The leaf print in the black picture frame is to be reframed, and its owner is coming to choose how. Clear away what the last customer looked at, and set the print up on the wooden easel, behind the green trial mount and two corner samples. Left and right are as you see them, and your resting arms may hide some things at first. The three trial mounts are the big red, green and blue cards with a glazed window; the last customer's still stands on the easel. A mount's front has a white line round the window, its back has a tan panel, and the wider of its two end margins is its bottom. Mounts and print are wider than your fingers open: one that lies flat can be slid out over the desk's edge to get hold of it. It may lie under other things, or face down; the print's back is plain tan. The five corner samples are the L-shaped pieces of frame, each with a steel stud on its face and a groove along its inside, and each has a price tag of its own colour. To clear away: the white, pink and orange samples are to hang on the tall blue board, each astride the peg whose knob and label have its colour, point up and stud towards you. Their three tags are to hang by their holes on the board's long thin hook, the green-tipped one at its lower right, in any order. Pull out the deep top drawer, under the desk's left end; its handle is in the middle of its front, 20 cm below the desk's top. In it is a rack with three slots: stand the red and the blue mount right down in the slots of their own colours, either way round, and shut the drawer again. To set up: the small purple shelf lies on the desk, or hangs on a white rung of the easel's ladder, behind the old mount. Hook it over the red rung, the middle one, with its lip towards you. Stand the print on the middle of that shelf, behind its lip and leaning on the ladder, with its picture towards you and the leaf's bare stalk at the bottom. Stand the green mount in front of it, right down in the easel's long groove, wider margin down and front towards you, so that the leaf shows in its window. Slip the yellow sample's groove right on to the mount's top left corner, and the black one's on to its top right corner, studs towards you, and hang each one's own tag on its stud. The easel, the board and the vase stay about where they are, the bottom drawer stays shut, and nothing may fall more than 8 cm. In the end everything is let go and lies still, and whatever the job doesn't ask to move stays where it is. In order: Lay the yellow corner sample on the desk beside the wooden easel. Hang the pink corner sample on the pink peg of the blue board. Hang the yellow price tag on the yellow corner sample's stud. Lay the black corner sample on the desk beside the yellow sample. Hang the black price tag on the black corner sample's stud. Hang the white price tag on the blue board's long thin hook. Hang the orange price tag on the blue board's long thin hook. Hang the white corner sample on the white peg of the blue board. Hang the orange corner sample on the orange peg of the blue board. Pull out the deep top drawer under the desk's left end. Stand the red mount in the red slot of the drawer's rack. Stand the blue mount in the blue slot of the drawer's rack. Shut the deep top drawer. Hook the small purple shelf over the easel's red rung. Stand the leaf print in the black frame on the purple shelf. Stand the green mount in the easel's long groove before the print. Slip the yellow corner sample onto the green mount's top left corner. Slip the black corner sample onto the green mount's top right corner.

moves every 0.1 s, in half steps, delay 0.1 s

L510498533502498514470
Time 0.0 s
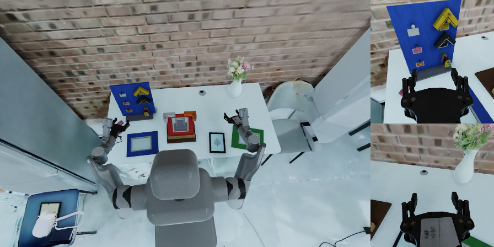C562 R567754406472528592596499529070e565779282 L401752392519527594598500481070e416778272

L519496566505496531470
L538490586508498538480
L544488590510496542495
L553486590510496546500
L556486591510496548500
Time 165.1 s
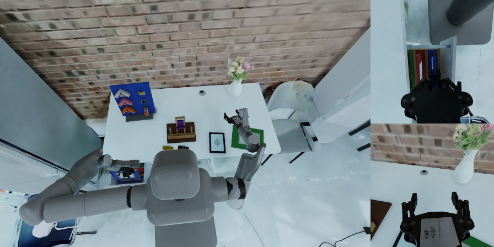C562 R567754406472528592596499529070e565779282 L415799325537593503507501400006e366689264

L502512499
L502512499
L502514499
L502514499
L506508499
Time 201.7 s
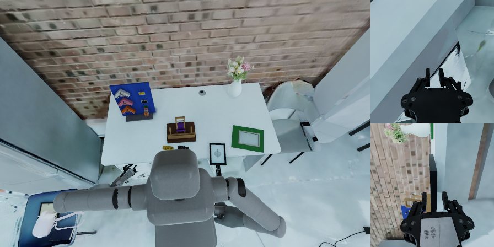C562 R549807339504500600500600500032e597749252 L405835347540542582569546443018e366731275

R501498517e478500466
R508502512
R504500514
R500498515e482502480
R500498515e477502473
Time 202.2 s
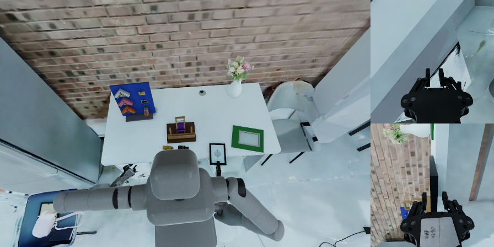C562 R549807343503500600500600500032e594750249 L405835347540542582569546443018e366731275

R506500513
R501500508
R500498504501500502468e488500488
R501498502501500502468e490500487
R504500498500502500480
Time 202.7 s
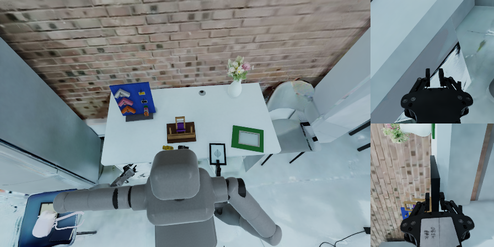C562 R550807345504500600500600500013e591750246 L405835347540542582569546443018e366731275

R500500500500500500488
R500500500500500500488
R500500500500500500488
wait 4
R500490500 L547506492494504487500
R500478500 L596512484487506475500
R500470500 L630502477480510465513
R500470500e501482482 L633488473477512464513
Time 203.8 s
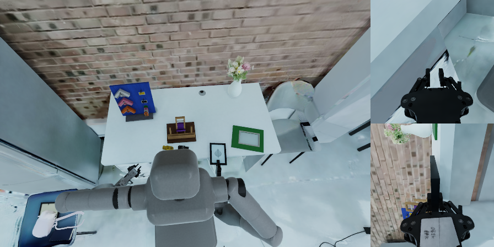C562 R550804345504500600499600500013e591749245 L420837344549543576572529437022e367733276

R500470500e497480479 L631470474477512464508
R504470498 L631462470475512463500
R470458520515492500490 L628452467475514463500
R437446541530482500490 L625446466476514465500e501504493
R418434556540476502490 L615438473475514468500e501502493
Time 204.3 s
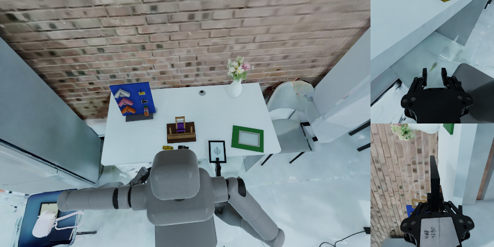C562 R544794349497490599500600510013e591749245 L452827335570540559567491426029e367734277

R411428560542472501490 L604434478475512469500
R408422559545472502490 L587430489480512474500
R408420559545472502490e462566552 L576428499482512475500
R414426554542476501490e459560551 L564426511484510479500
R426432551538480501490 L556426519485510481500
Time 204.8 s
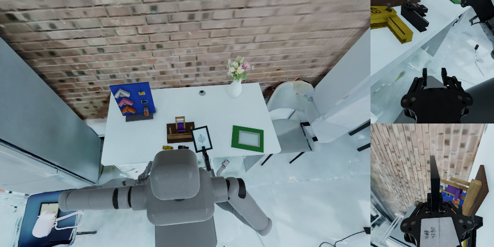C562 R522777361475458587493591542013e586762255 L472813332583533544555463425029e367734278

R456458529522488501490 L545420537485510481500
R487484510507496501490 L537420554486510482500
L530418572486512482500
L530414581485512481500
L525412596483512481500e516528541
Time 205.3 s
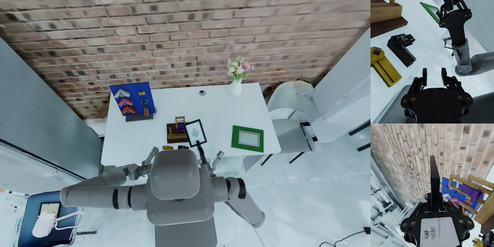C562 R515770366470447579489584553013e583768262 L483792344593524529538439430029e368735285

L528410601480514480500e523538551
L526404607479512479500
L524402603477512478500
L522404598479512479500
Re492502493 L520408594480512480500
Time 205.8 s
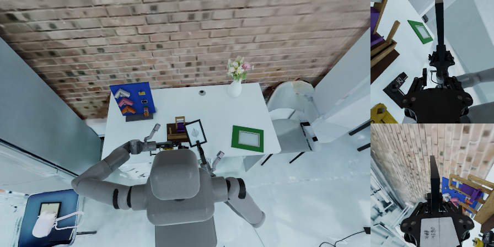C562 R515770365470447579489584552013e582768262 L489770367599511513516419444029e374741298

Re492502493 L513446558489506490500
L504478524
hold
Le504508498
Le504508498
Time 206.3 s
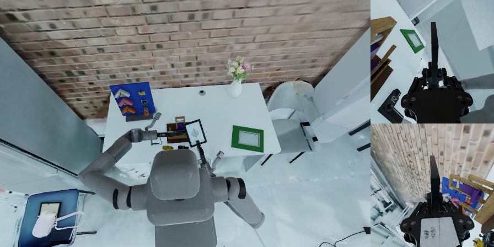C562 R515770365470447579489584552013e582768262 L490763374599507510511416447029e378743306

hold
hold
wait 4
L518502501
L530502500502500499500
L534500498
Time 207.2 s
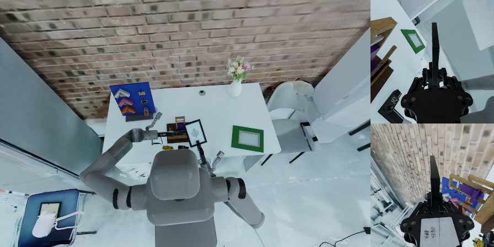C562 R515770365470447579489584552013e582768261 L493763375599507510511416447029e379744306

L527500497
L522500499
L517498499
L515500500
L514500502
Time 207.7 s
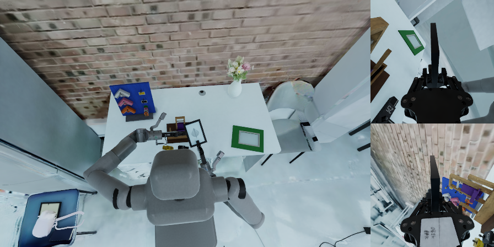C562 R515770365470447579489584552013e582768261 L498763375599507510511416447029e382746308

L514500502
L514498502
L510498502
L504498500501500497470
L501498502502500499470
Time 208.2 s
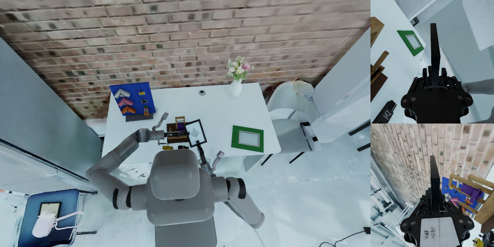C562 R515770365470447579489584552013e582768261 L501763375599506510511416447018e383747309

L500498500500500500481
L500500500500500500488
L500500500500500500488
L502500499500500500488
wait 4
R500500500500500500514
R500500500500500500514
R500498500500500500511
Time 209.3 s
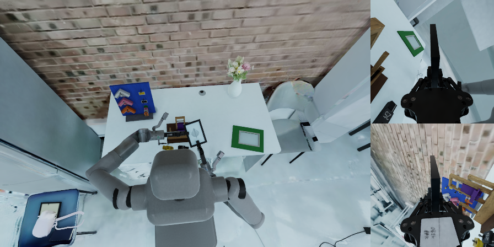C562 R515771365470447579489584552023e582768261 L501764375599507510511416447013e383747309

L498496501
L498496501
L499496503
L499496503
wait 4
R506512484
R512522468
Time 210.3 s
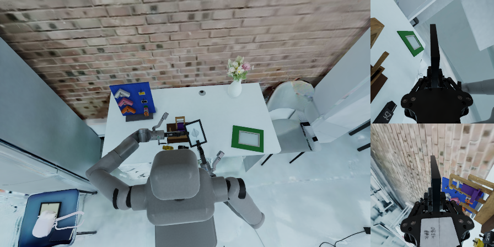C562 R515770364470446579489584553025e582767261 L501763375599506510511416447013e383747310

R516532462
R516532462
R542522481501496487500
R568514500501492473500e554456493
R576506512503492468500e558452498
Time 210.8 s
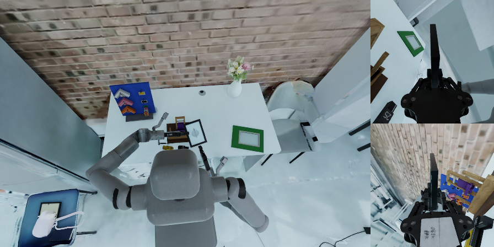C562 R524776358462449577495585553025e587762258 L501763375599506510511416447013e383747310

R566504510501492473500
R557500514502492475500
R555498519501492473500
R542492534501492473500
R528488547501492473500e531472526
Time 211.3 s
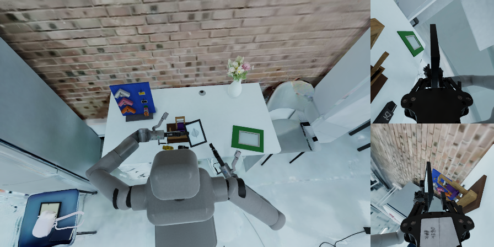C562 R538776363446460574511583554025e600751262 L501763375599506510511416447013e383747310

R507488556504490474500e519488529
R496490559504492474500
R487494565504492470500
R479494566503488468500
R477492572504488465500
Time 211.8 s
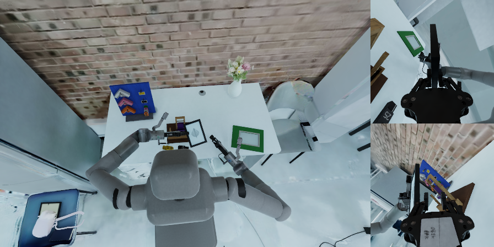C562 R536776378431475568528578557025e605748271 L501763375599506510511416447013e383747310

R476492574503490463500
R487490545504494479500
R496490515502498495500
Re496508495 L484500514515504504490
Re495508494 L469498525530506508490
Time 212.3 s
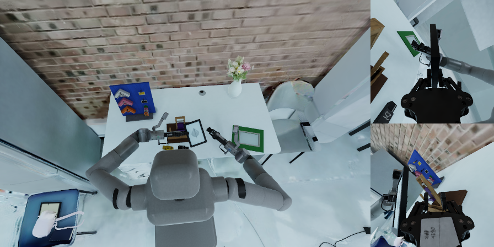C562 R533775387425486564538571559025e608746279 L500763375599507508510418443013e383746310

L454498540540506511490
L447498543543508514490
L437498550546508515490
L435494551549510516490
L439500554545510517490
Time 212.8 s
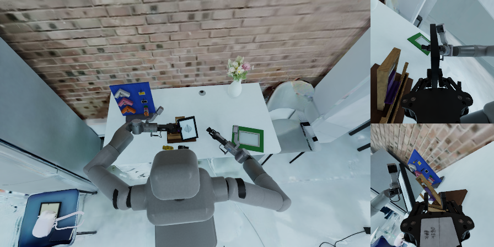C562 R533775387425486564537571559025e607747278 L488762384599514504511445417013e383741315

L446500555544510515490
L467504559539510513490e523490536
L483506560534508513490
L497500538520504506490
L499498513507502501490
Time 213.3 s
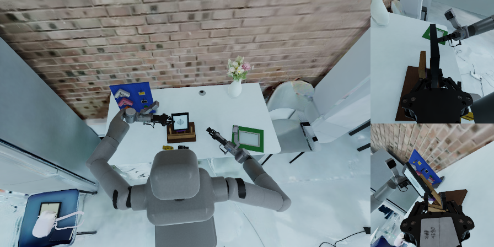C562 R533775387425486564537572559025e607747278 L479763397597525502508477403013e386737322

hold
hold
hold
hold
L500506500
L498512501
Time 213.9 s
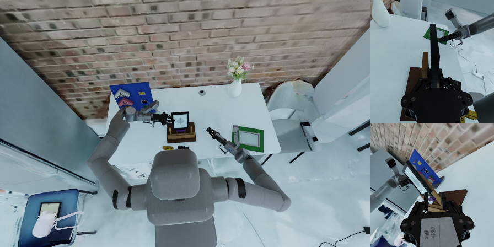C562 R533775387425486564537572559025e607747278 L478763398597526502508479402013e387737323

L498512501501500497490
L499514503
L500514504
L499510503
L499512498
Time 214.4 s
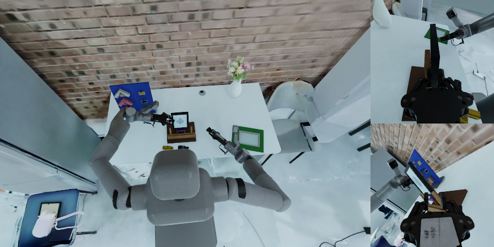C562 R533775387425486564537572559025e607747278 L478766399597524502507480402013e388737323

L501514497e496492502
L501516497e496492502
L497514499
L494512501
L496514500
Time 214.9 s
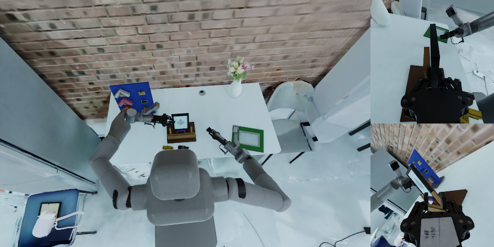C562 R533775387425486564537572559025e607747278 L479768398597524502507480402013e388737324

L497512499
L497508499
L497504499
L497504499
L498504501
L498504501
L497504499
L499504498
L499504498
L497504499
L497504499
L497504499
L497504499
L497504499
L497504499
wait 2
R525514522492504488500 L500502500498500501514
R548530544483510477500 L500502500498500501514
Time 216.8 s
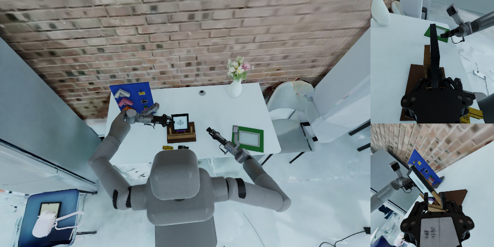C562 R534777388425490565540572557025e608745279 L478769398597524502507480402014e388737323

R570532559479514468540 L500502500500500500511
R575536561477516462540
R584534561475516459533
R588532559473518459514
R595528556472520458505e511472524 L481494502
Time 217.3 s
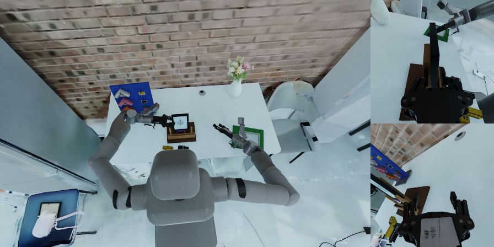C562 R554788403439531573570564531068e613736285 L478770398597524502507479402025e387737323

R595526550472520458500e504486524 L461488500e482480493
R598518542475520459500 L449484503e478476490
R599516535475520459500 L449486503
R604514521475520459500 L472490501
R605508514475520459500 L490494502
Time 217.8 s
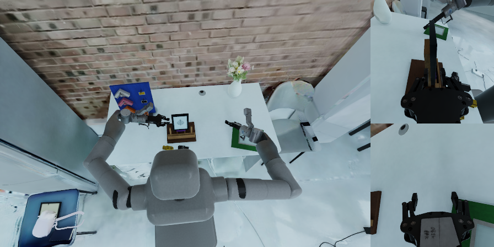C562 R577796411469565569592539505069e614732290 L469768398597525502507479402025e384734322

R601504505476520460500 L501494502
R593502502479520463500 L501494502
R582504498482516469500 L503494501
R573504496481514473500 L503496501
R542500501491510484500e489518516 L503496501e497488503
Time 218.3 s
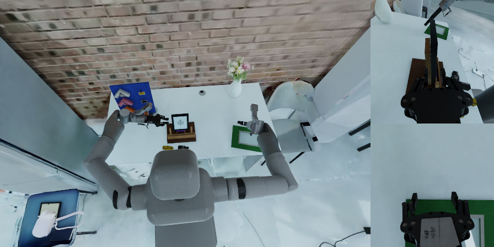C562 R603799410506584554599504483069e613734296 L468768398597525502507479402025e384734322

R509496505 L503496501e497486503
hold
L499496503
L499496503
L499496503
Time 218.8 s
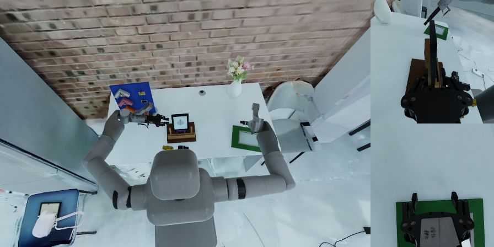C562 R606798410511585552598500480069e612736298 L469767398597524502507479402025e384733322

hold
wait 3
R502520504
R501540506501498502500
R498542501
R499530498
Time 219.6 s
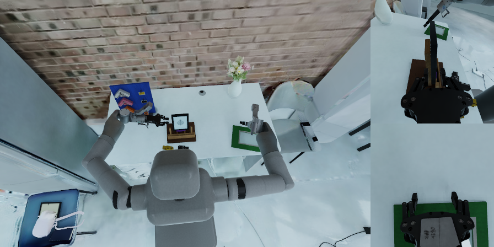C562 R606803411510584553598501481069e611737299 L469767398597524502507479402025e384732322

R500524500
R499526498
R498516490
R496508482
R497502473
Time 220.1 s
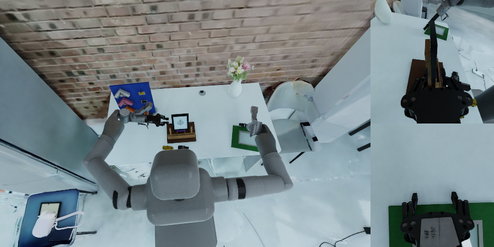C562 R605807410509584553598501481069e611737297 L469767398597524502507479402025e384732322

R496500467497502499500
R496502458497504499500
R492504453
R493508446497502499500
R494508448497504499500
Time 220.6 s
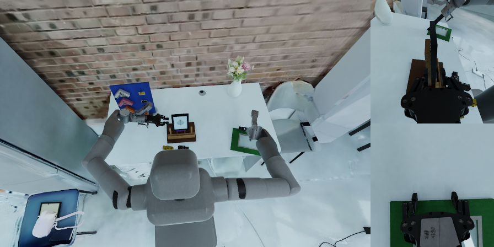C562 R604806401511584553598501478069e614730292 L469767398597524502507479402025e384732322

R497508464
R497508469
R495506469497502499500
R495506469
R496506476
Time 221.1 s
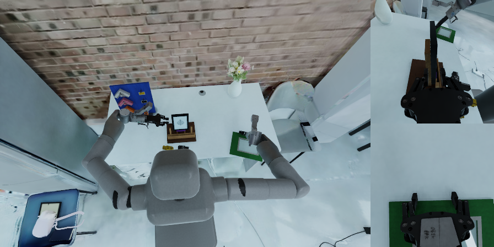C562 R603807393513584552597501475069e617720290 L469767398597524502507479402025e384732322

R497504479
R495504480498502501500
R495506480
R495506480
R497506479
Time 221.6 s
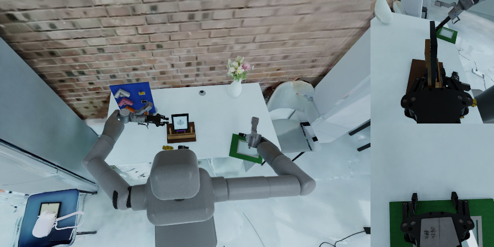C562 R602806390513584553597501474069e618710291 L469767398597524502507479402025e384732322

R499508483
R500508489
R499506494
R498506495
R498506495
R498504495
R498504496
R500504496
R500504496
R501504497
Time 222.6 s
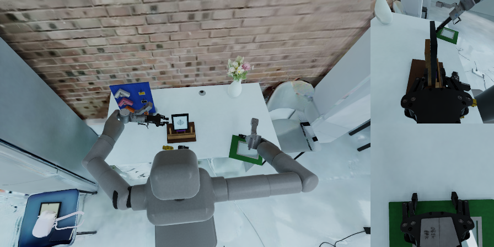C562 R602807388513584552597501475069e618706293 L469767398597524502507479402025e384732322

R499504498
R499504498
R501504497
R501502497
R501502497
